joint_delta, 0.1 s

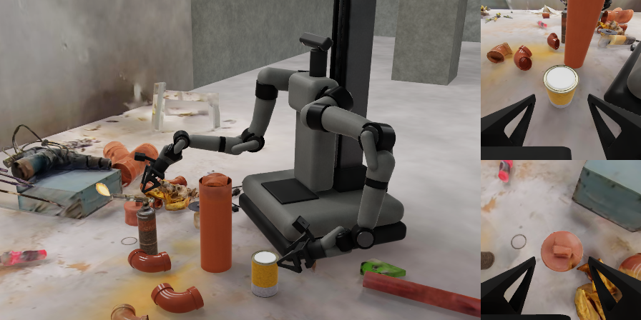R joints -4 9 13 -96 7 60 -3, 562 -332 152, 63 -11 -77, -18 -98 0, 90. L joints 17 96 -42 -95 50 -56 -24, 259 351 142, 63 -64 -43, -71 -70 0, 89. Camera 891 1625 974, -33 -88 -34, -94 35 0

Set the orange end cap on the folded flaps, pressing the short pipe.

R501497501504498495502500 L500500500500500500500501
